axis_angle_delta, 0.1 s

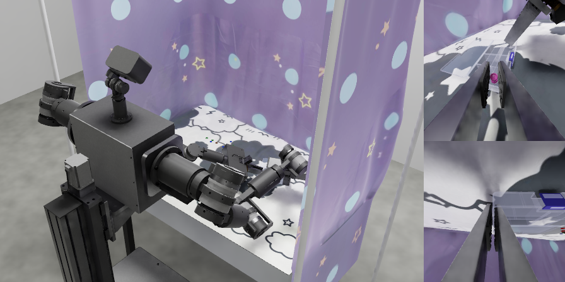R 601 -265 28, 53 21 -82, -39 92 -1, 2. L 551 -152 39, 67 -60 -43, -72 -68 -16, 9. Camera -773 -1010 1260, 63 53 -56, 64 -76 0

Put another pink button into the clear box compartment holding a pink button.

right position: 0.1 -0.3 0.1; rotation: 0.14 0.90 0.41 0.1; gripper: 0.0
left position: -0.1 -0.9 0.0; rotation: 0.11 0.06 0.99 0.3; gripper: 0.5
